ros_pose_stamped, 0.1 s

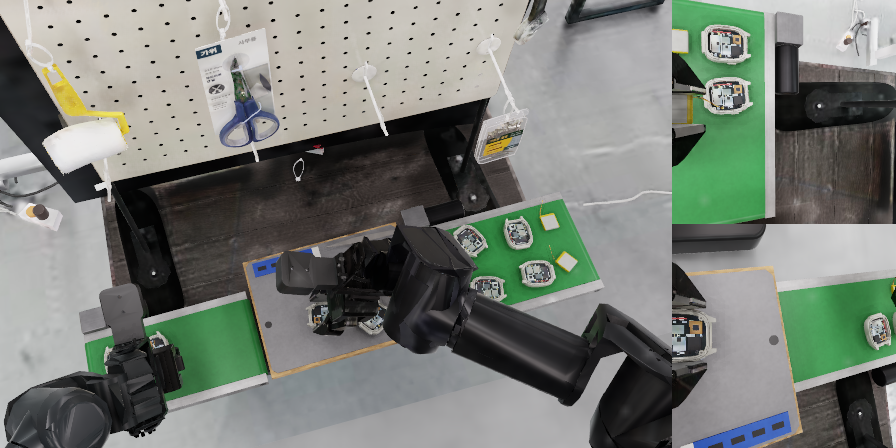R 484 -7 157, 6 42 -91, 99 -14 0, 41. L 477 245 148, 43 0 -90, 2 -100 1, 24. Camera 161 56 1198, 40 -10 -91, -25 -97 0
right_pose: {position: {x: 0.4841, y: -0.0068, z: 0.1573}, orientation: {x: -0.737, y: -0.640, z: -0.164, w: 0.141}}
right_gripper: {position: 0.0410}
left_pose: {position: {x: 0.4771, y: 0.2448, z: 0.1481}, orientation: {x: 0.975, y: 0.012, z: 0.221, w: 0.000}}
left_gripper: {position: 0.0239}

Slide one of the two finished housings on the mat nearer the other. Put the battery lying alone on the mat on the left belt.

right_pose: {position: {x: 0.4841, y: -0.0068, z: 0.1573}, orientation: {x: -0.738, y: -0.640, z: -0.164, w: 0.141}}
right_gripper: {position: 0.0203}
left_pose: {position: {x: 0.4695, y: 0.2593, z: 0.1147}, orientation: {x: 0.976, y: 0.014, z: 0.217, w: 0.000}}
left_gripper: {position: 0.0033}
